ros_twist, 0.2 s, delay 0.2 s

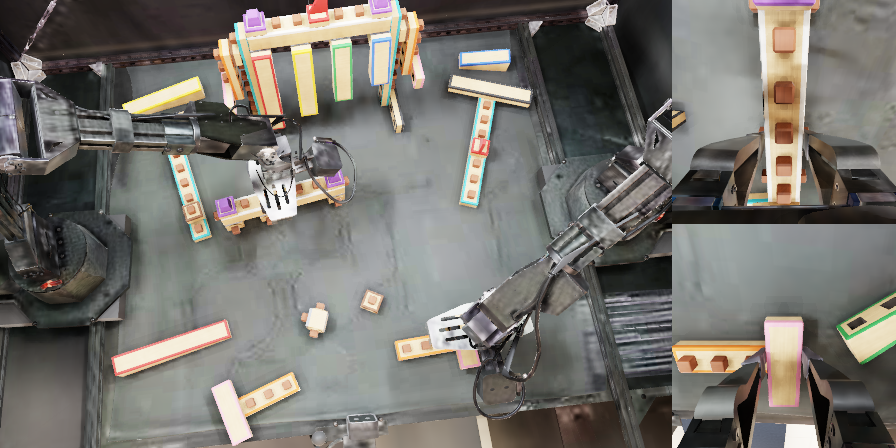R -183 -184 33, -1 1 -100, 6 -100 -1, 31. L 78 109 53, 0 0 -100, -99 -17 0, 31. Camera -273 25 910, 32 -2 -95, -11 -99 -1

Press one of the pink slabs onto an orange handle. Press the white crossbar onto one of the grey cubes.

right_twist: {linear: {x: 0.000, y: 0.000, z: 0.000}, angular: {x: 0.00, y: 0.00, z: 0.00}}
right_gripper: {position: 0.000}
left_twist: {linear: {x: 0.001, y: 0.001, z: 0.013}, angular: {x: 0.00, y: 0.00, z: 0.00}}
left_gripper: {position: 0.064}
